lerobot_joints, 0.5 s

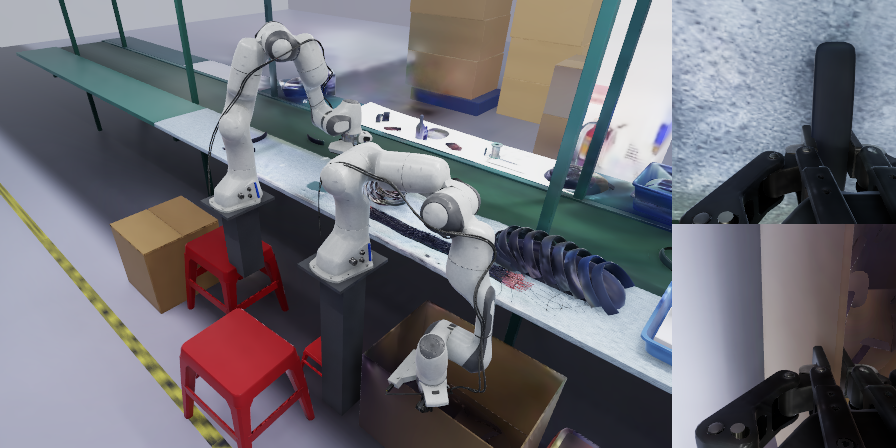R joints -81 79 -13 -101 92 157 -87, -73 -725 410, 20 1 -98, 98 1 20, 11. L joints -43 18 14 -142 -14 160 -30, 421 91 760, 1 0 -100, -21 98 0, 23. Camera -917 -1127 1675, 60 59 -54, 70 -71 0
{"right_j1.pos": -81.2, "right_j2.pos": 78.7, "right_j3.pos": -12.6, "right_j4.pos": -101.4, "right_j5.pos": 91.7, "right_j6.pos": 156.8, "right_j7.pos": -86.9, "right_grip.pos": 13, "left_j1.pos": -43.2, "left_j2.pos": 18.3, "left_j3.pos": 13.9, "left_j4.pos": -142.1, "left_j5.pos": -13.8, "left_j6.pos": 160.2, "left_j7.pos": -30.4, "left_grip.pos": 27}

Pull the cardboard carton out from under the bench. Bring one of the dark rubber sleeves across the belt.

{"right_j1.pos": -84.4, "right_j2.pos": 76.8, "right_j3.pos": -15.0, "right_j4.pos": -102.4, "right_j5.pos": 88.4, "right_j6.pos": 152.2, "right_j7.pos": -87.9, "right_grip.pos": 0, "left_j1.pos": -43.1, "left_j2.pos": 18.3, "left_j3.pos": 13.9, "left_j4.pos": -142.0, "left_j5.pos": -13.8, "left_j6.pos": 160.2, "left_j7.pos": -30.2, "left_grip.pos": 64}
